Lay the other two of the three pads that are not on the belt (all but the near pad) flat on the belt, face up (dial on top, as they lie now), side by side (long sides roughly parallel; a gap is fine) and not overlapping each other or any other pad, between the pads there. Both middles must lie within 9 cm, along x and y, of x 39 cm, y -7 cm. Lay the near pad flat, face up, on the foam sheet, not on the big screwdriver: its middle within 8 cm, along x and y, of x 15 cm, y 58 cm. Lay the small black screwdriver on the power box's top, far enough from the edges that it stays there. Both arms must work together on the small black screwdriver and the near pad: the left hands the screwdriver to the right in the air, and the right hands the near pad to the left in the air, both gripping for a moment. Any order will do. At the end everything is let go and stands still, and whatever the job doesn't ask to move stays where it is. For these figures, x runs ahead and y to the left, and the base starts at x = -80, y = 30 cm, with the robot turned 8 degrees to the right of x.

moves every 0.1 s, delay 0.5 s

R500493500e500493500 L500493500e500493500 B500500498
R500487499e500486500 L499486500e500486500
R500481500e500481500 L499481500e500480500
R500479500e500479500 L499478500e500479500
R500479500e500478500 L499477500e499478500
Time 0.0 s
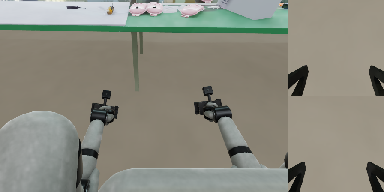C546 R591658383512565575598480501089e580605265 L449662378485568572598521500089e462605263

R500478500e500478500 L499478500e499478500
R500478499e500478500 L499478500e500478500
R500479499e500478499 L500477500e500478500
R500479499e500478500 L500477500e500478500
R499478499e499478500 L499478500e500478500
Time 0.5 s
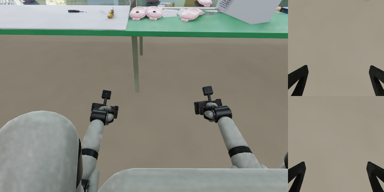C546 R584653381513565575598480500089e571600263 L443657378487568572598521499089e453601263

R499479499e499478500 L500478500e500478500
R500479499e500478500 L499478500e500478500
R500479499e500478500 L499478500e499478500
R500479500e500479500 L499478500e499478500
R499479499e499479500 L499477500e500478500
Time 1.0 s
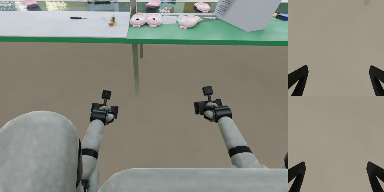C545 R588648388512565575598480501089e577596269 L447652383485568572598521500089e459597268

R500479499e500478499 L500477500e500478500
R500479499e500478499 L500478500e500478500
R500479499e500478500 L500478500e500478500
R500479499e500478500 L500478500e500478500
R500479499e500478500 L500478500e500478500
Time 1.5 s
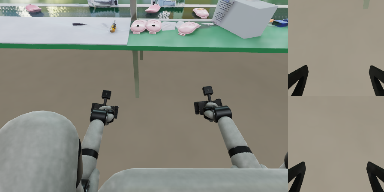C546 R585654385513565575598480500089e572602267 L443658381486568572598521499089e454602266

R499479499e499479500 L500478500e500478500
R499479500e499479500 L500478500e500478500
R500478500e500478500 L500478500e500478500
R500479499e500478499 L500478500e500478500
R500479499e500478499 L500477500e500478500
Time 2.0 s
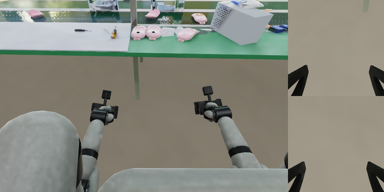C546 R587652383513565575598480499089e574600265 L446656380487568572598521498089e455600265

R500479499e500478500 L500478500e500478500
R500478500e500478500 L500478500e500478500
R499479500e500479500 L500478500e500478500
R500479499e500479500 L500478500e500478500
R500479499e500478499 L500478500e500478500
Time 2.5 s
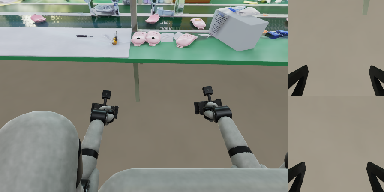C545 R586655386512565575598480501089e576603267 L445659380485568572598521500089e457603265

R499479499e500478500 L500478500e500478500
R499478500e500478500 L500478500e500478500
R500478500e499478500 L500478500e500478500
R500478500e499478500 L500478500e500478500
R500479499e500478500 L500478500e500478500
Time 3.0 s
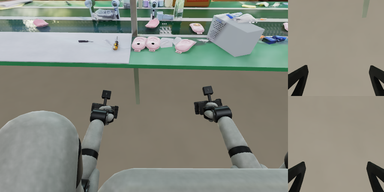C545 R586656383512565575598480501089e575604264 L445660378486568572598521500089e457604263

R500479499e500478499 L500478500e500478500
R500479499e500478499 L500478500e500478500
R500479499e500478500 L500478500e500478500
R500479499e500478500 L500478500e500478500
R500478500e500478500 L500477500e500478500
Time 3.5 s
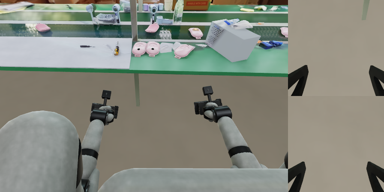C546 R584659388513565575598480500089e571607269 L442663383486568572598521499089e453607268

R499478500e499479500 L500477500e500478500
R500479500e500479500 L500478500e500478500
R500479499e500478500 L500478501e500478500
R500479499e500478499 L500477501e500478500
R500478500e500478500 L500478500e500478500
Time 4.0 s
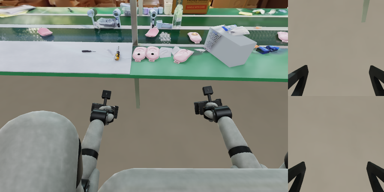C546 R584656388512565575598480501089e573604269 L443660383486568572598521500089e454604268

R500478500e500478500 L499478500e500478500
R500479499e500478499 L499479499e500478500
R500478499e500478499 L499478499e500478500
R500478499e500478500 L499478500e500478500
R500478500e500478500 L499478500e500478500
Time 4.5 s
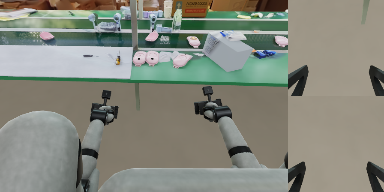C546 R585654386513565575598480500089e573601268 L444658382486568572598521499089e455602267

R500479500e499478500 L499478500e500478500
R499478500e499478500 L499478500e500478500
R500478500e500478500 L499478500e500478500
R500478499e500478500 L499478500e499478500
R500479499e500478499 L499478500e499478500
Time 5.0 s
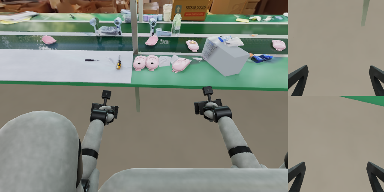C546 R589655385513565575598480500089e577603267 L448659381486568572598521499089e459603266

R500479499e500478500 L500478500e500478500
R500478500e500478500 L500478500e500478500
R500484500e500484500 L500484500e500484500
R500491500e500491500 L500491500e500491500
R500497500e500496500 L500497500e500496500
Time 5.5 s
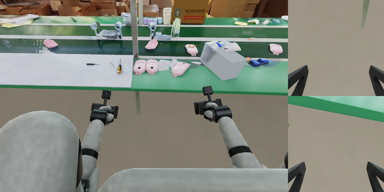C546 R586657382513565575598480500089e574605263 L445662377486568572598521499089e456606262

Re499498500 Le500498500
Re499498500 Le500498500
Re500498500 Le500498500
hold
hold
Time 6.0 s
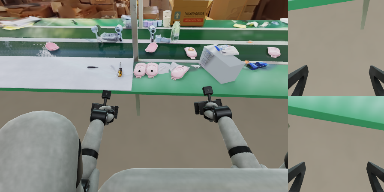C545 R588655390512565575598480501089e578603271 L447659385485568572598521500089e457603269

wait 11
R500485495500497500500 L501484495500504500500
R501472491500493500500 L502470491500507500500
R502459489500490500500 L505462487500512500500
R502457486499490500500 L508466481497516499500
R504459489499494499460 L509477485496516499460
R503463494499497499460 L509487492496513499460
R499466497499498500460 L509492496496512499461
R500478500500498500480 L515485499497515498481
R500490501 L520476503498518498500
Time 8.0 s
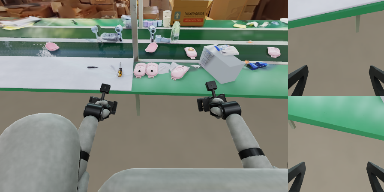C545 R588642387505564577598481510089e583602267 L449645383495567574597521488089e451602265

L519474501497519499500
R500501498 L518476497497520499500
R501502498 L518479491497520500500
R500502498 L518480487497519500500
L520482481497519500500
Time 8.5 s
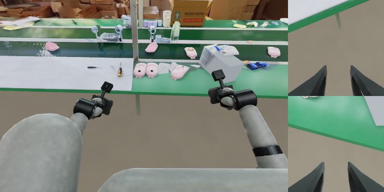C545 R588627386502564577597480514034e589600266 L456640378516572567591515461034e439596263

L519483478497520500500
L518487473497519500500
L516489471497518501500
L512493477498513501500
L510498474497511501500
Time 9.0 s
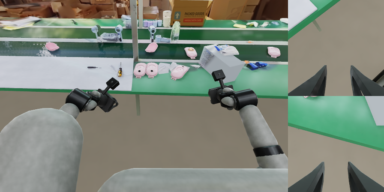C545 R588627385502564577597480515034e590600266 L466632372538577552573509433034e428585264

L513500470496512500500
L512498471496512500500
L505499484498507500500
L505500486498506500500
L506500485498506500500e493485500
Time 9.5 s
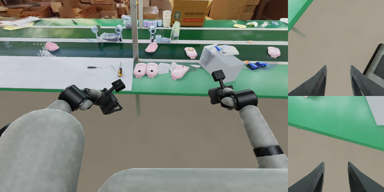C545 R588627385501564577597480515034e590600266 L474626361550579535551506414034e420575263

L507499484498506500500e493482501
L505499488499505501500
L504493496501505501500
L504493496501504500500
L504493496501504500500
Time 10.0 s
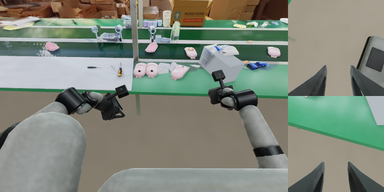C545 R588627385501564576597480515034e590600266 L478626350555581523536502407034e416570260

L504494495500504500500e496485504
L504496494500504500500e496484504
L501494500501503501500
L499493504
L501494504
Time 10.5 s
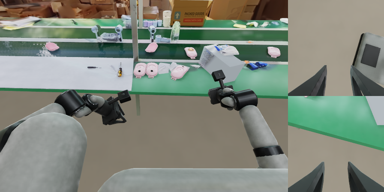C545 R588627385501564576597480515034e590600266 L480626345555582517530500405034e414565260

L500495503
L500495503
L500496503
L500496503
L500497502
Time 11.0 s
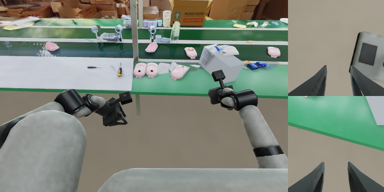C545 R588627385501564576597480515034e590600266 L482626342556582514527498404034e413562261

L500497502
L500498501
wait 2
B504499502
B509497504
B514496506
B517495506
B518495507
B519495507
B519495507
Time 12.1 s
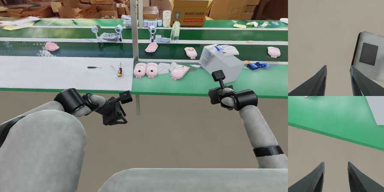C545 R588627385501564576597480515034e590600267 L482625343556582515526499403034e413561262

B519495507
B518494506
B518494506
B518494507
B518495507
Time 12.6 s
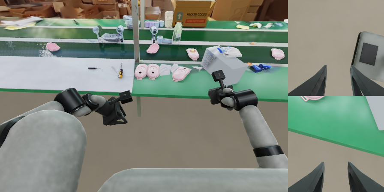C545 R586627381502564576597480514034e586599261 L479625340556582514525499403034e410561260

B518495507
B518495507
B518495506
B518495506
B519495507
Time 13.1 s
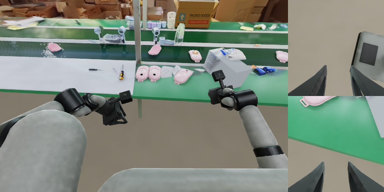C546 R586626382501564576597480515034e587598262 L479623339556582515526499404034e411560258

B519495507
B519494507
B518494507
B518494507
B518495507
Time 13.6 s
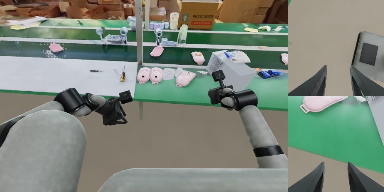C546 R584634381501564576597480516034e586606262 L477631339555582515527499404034e410568256

B518495506
B518495506
B518495507
B518494507
B518494507
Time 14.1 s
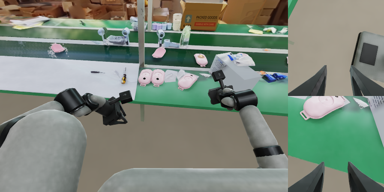C546 R587628380501564576597480516034e589601261 L481626337555582515527499404034e413563255

B519494507
B519495506
B519495506
B518495507
B518495507
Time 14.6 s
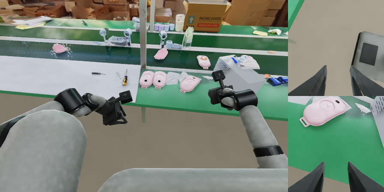C545 R583625379501564576597480515034e584597259 L477622337556582514526499403034e408559255

B518494507
B518494507
B518494506
B518495506
B518495507
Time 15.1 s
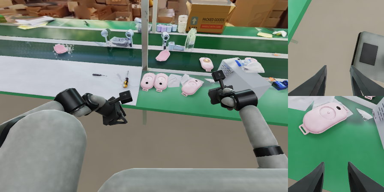C546 R586628380502564576597480515034e587600260 L479625338556582514526499403034e411562257

B518495507
B518495507
B518494507
B518494506
B518494506
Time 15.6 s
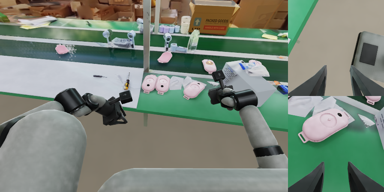C545 R585628380502564576597480514034e586601261 L478626339556582514526499403034e410563257

B518495507
B519495507
B519495507
B519495507
B518494507
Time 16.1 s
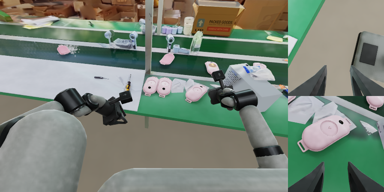C546 R585629376502564576597480515034e586601257 L478627334556582514526499403034e410563253

B518494507
B518494506
B518495506
B518495507
B518495507
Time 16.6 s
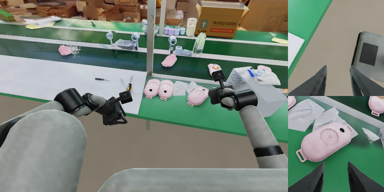C546 R585625382502564576597480515034e586597263 L478623340556582514526499403034e410559259

B518495507
B518494507
B518494506
B518494506
B518495507
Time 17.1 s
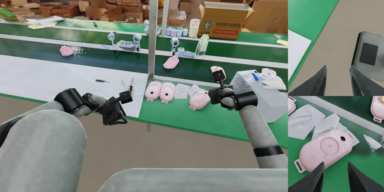C545 R588628383501564576597480515034e589600263 L481626341556582515526499404034e413562259

B518495507
B518495507
B518494507
B518494507
B518494506
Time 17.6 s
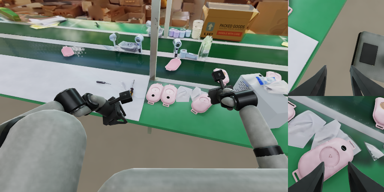C546 R586628381501564576597480516034e588601262 L480626339555582515527499404034e412562257

B518495506
B518495507
B518495507
B519495507
B519494507
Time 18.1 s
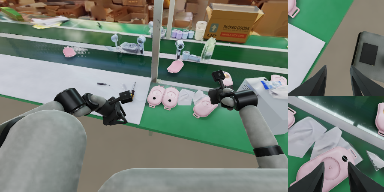C546 R584630380501564576597480515034e585603261 L478628338556582514526499403034e409564257

B519494506
B518494507
B518495507
B518495507
B518495507
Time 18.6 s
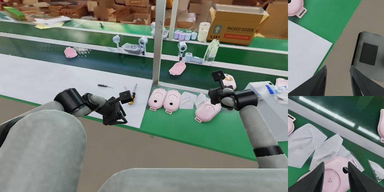C546 R588629378502564576597480514034e587602259 L481627337556582514525499403034e411564256

B518495506
B518495506
B518495507
B518495507
B518495507
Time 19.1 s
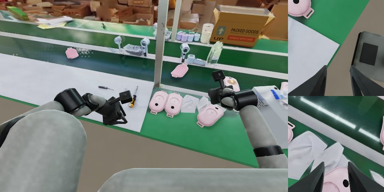C546 R585627382501564576597480515034e586600262 L478625340556582514526499403034e410562258

B518495507
B518495506
B518495506
B518495507
B518495507
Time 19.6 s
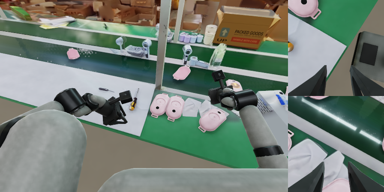C546 R587628382501564576597480515034e588600263 L480626340555582515527499404034e412562258

B519495507
B519496507
B519496507
B519496506
B518496506
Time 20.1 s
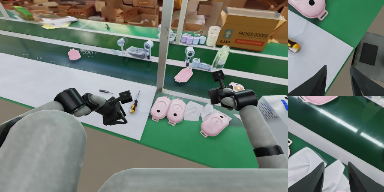C546 R584626381502564576597480514034e583599262 L476624340556582514525499403034e407560260

B518496507
B518496507
B518496507
B519496507
B519496506
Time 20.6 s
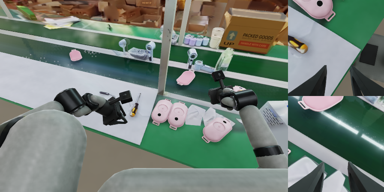C545 R584626381501564576597480515034e586598262 L478623339555582515527499404034e410560257

B519497506
B519497507
B518497507
B518496507
B518496507
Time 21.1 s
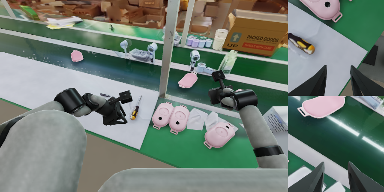C546 R585629379503564576597480513034e584601260 L477626339556582513524499403034e407563259

B519496507
B519496506
B519496506
B519496507
B519496507
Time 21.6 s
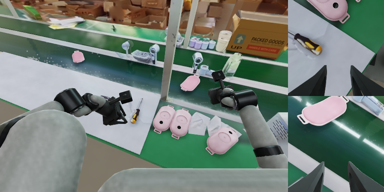C545 R586627383501564576597480516034e588599264 L480625340555582515527499404034e412561258

B519496507
B518496507
B518496507
B518496506
B518497506
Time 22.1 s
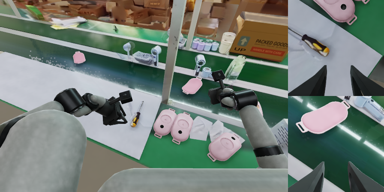C547 R585625380501564576597480515034e586598260 L478623337556582515526499404034e410560256

B519497506
B519497507
B519496507
B519496507
B519496507
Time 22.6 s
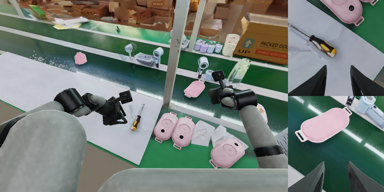C546 R584627381502564576597480514034e584599261 L477625340556582514525499403034e407561259

B519496507
B518496507
B518496507
B518496506
B514497504
